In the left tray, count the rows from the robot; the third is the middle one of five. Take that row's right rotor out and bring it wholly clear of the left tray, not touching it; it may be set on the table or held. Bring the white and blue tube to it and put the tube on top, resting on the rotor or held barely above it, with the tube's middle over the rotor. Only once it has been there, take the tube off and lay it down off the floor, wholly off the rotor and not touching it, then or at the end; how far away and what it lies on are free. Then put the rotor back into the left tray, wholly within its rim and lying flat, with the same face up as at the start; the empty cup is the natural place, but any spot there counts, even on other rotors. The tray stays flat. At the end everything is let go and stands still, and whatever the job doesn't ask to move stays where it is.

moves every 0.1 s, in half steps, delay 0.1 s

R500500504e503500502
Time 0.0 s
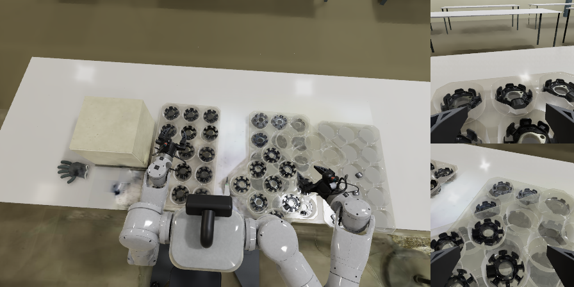C570 R602741308470559575593502536080e592707188 L455771367521528594597501478081e433760226

R497496512e509498508
R494494527502498501500e522494515
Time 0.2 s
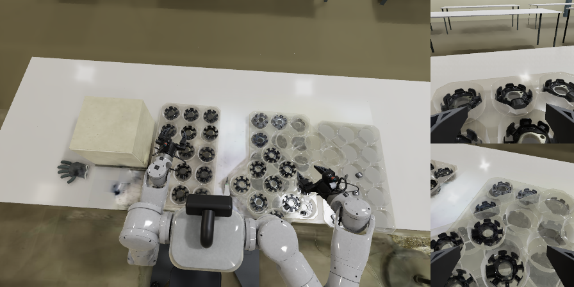C570 R602741309470559575593502536080e593707188 L455771367521528594597501478081e433760226

R492492542503496502500e532490525
R488490553505496503500e543488534
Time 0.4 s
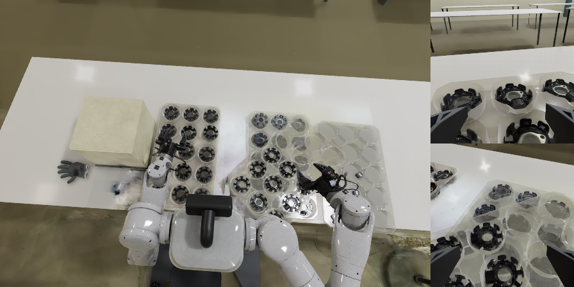C570 R601740313469558575593502536080e596706191 L455771367521528594597501478081e433760226

R482490563505496503500e548486544
R474490573502496504500e554484554
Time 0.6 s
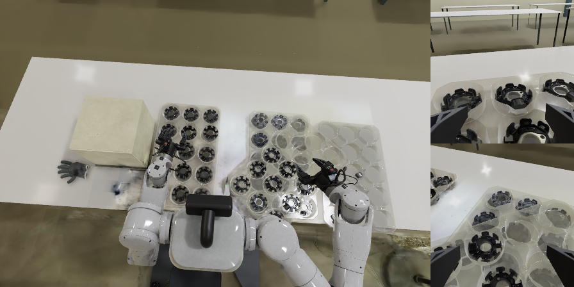C570 R600738319468556576593502537080e601705195 L455771367521528594597501478081e433760226

R466492582501496505500e559482566
R457498586500496504500e559480578
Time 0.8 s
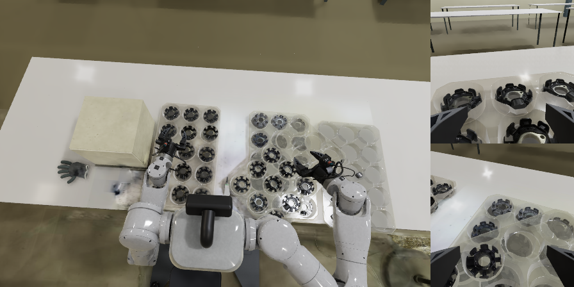C570 R597737328467555577593504538080e606703201 L455771367521528594597501478081e433760226

R448504590499494506500e557480589
R435508592496494507500e553480600
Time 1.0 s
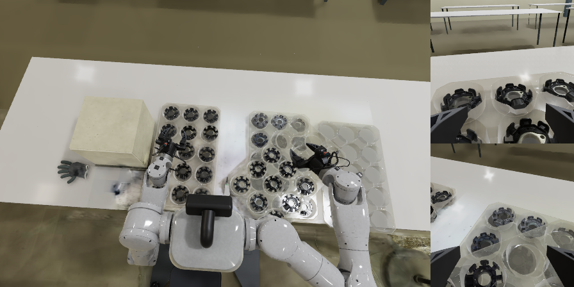C570 R592737337465554576592506539080e612701210 L455771367521528594597501478081e433760226

R428514592493496508500e548482609
R415524587490496506500e540482618
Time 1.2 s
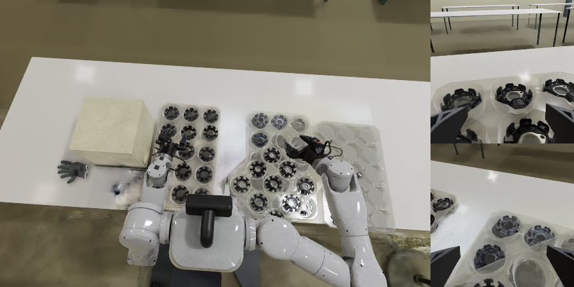C570 R586738347463554575592509539080e617699221 L455771367521528594597501478081e433760226

R406534582486496504500e529484625
R393544572484496504500e518486633
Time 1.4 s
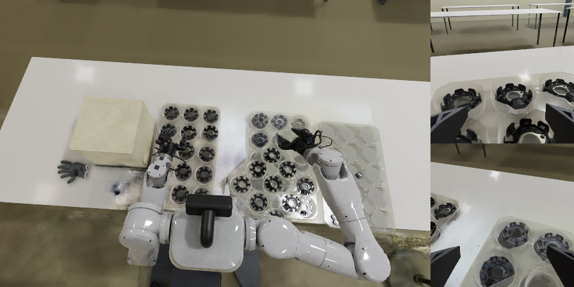C570 R577741356462557573591512538080e620698233 L455771367521528594597501478081e433760226

R385552563481496501500e507490636
R378558552479494500500e493494637
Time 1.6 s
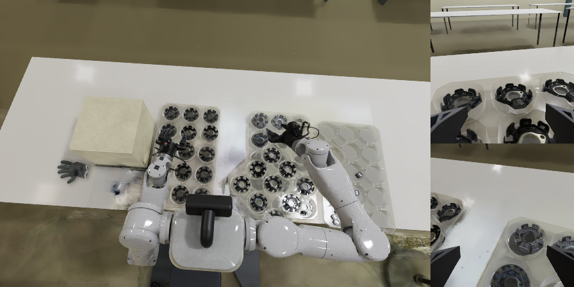C570 R566747362461562569591516537080e621697247 L455771367521528594597501478081e433760226

R372562537479494497500e479496636
R374570522476494493500e468498632
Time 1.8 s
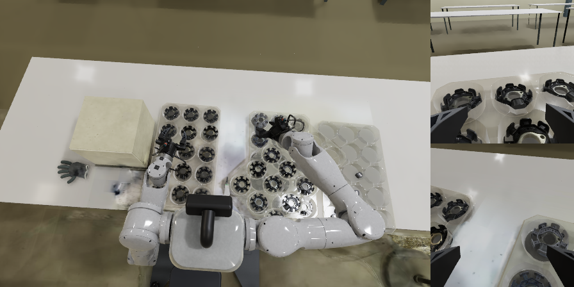C570 R554753367461567563591518537080e620696260 L455771367521528594597501478081e433760226

R370572506475492490500e456502629
R374574490475492488500e444506620
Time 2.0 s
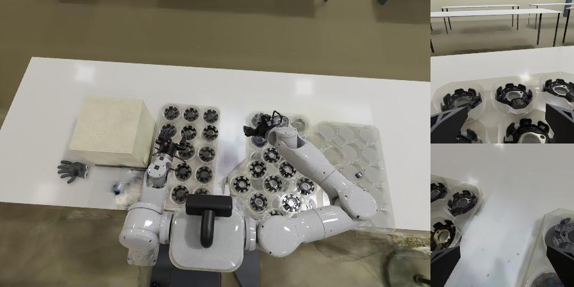C570 R542760368463574556591518537080e615696273 L455771367521528594597501478081e433760226

R376572475474492485500e435508613
R383570463475490483500e427510603
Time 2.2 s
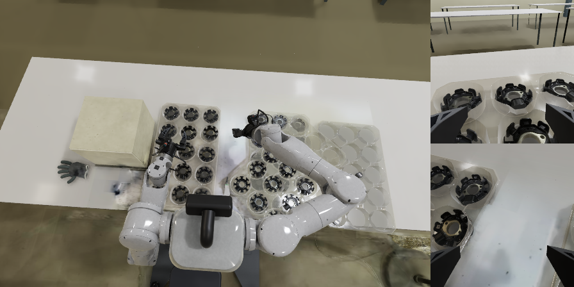C570 R530768366466581548592517536080e609697284 L455771367521528594597501478081e433760226

R389566452478488483500e424512592
R403560444480488479500e422514580
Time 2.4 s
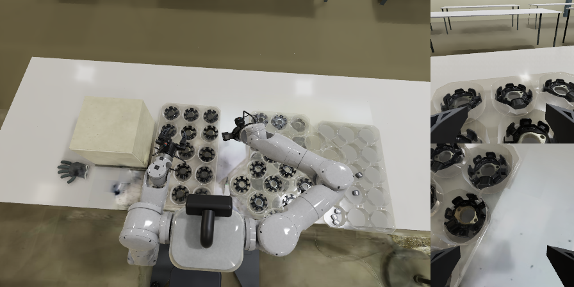C570 R519774361470586540591514538080e602698294 L455771367521528594597501478081e433760226

R410552439481488480500e422514568
R420546438483488481500e423514557
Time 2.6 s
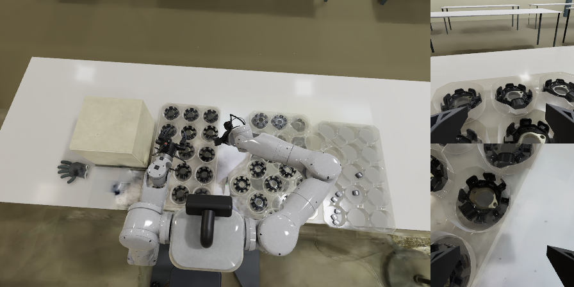C570 R510780355475591533591510541080e594699301 L455771367521528594597501478081e433760226

R433540440486488480500e428512549
R444530445488490484500e434510538
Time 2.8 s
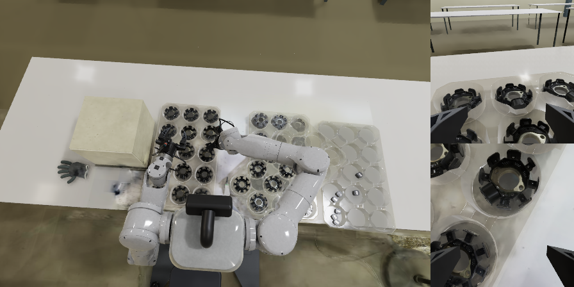C570 R504784349481594528590506544080e587700306 L455771367521528594597501478081e433760226

R455524451492490486500e445508528
R466518462493492489500e456508521
